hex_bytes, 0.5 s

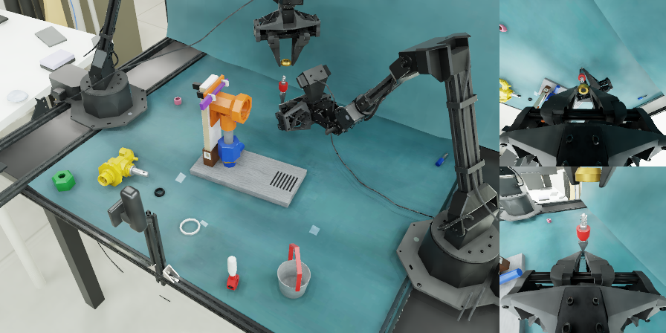R 89 727 1005, -58 29 76, 80 0 60, 6. L 87 601 1019, 3 100 -4, 99 -2 13, 26. Camera 796, 0 69 73, 100 0 0

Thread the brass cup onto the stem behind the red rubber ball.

800800800800800800FFF7F47E68E57DF81E815B68
